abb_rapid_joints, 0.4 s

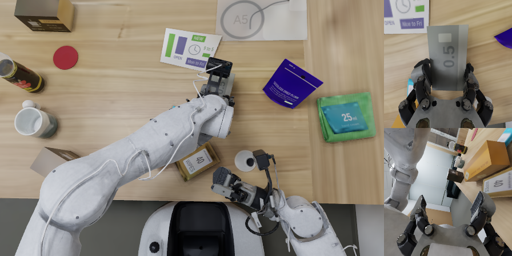R joints -103 -61 76 -107 9 -24 44, 296 -34 163, 37 93 3, 27 -8 -96, 112. L joints 9 -94 16 -51 -16 37 -30, 554 -55 65, 48 -13 -87, -25 -97 1, 74. Camera 314 -8 866, 17 4 -98, 1 -100 -4
T_ROB_R: MoveAbsJ [-102.9,-61.2,75.5,-107.0,8.8,-23.5,44.3], vmax, fine, tool0;
T_ROB_R: g_MoveTo 111.8;
T_ROB_L: MoveAbsJ [8.6,-94.1,15.8,-50.7,-16.5,37.5,-29.6], vmax, fine, tool0;
T_ROB_L: g_MoveTo 74.3;

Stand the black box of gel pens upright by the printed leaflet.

T_ROB_L: MoveAbsJ [8.9,-94.7,16.3,-49.8,-16.2,37.5,-29.6], vmax, fine, tool0;
T_ROB_L: g_MoveTo 111.7;
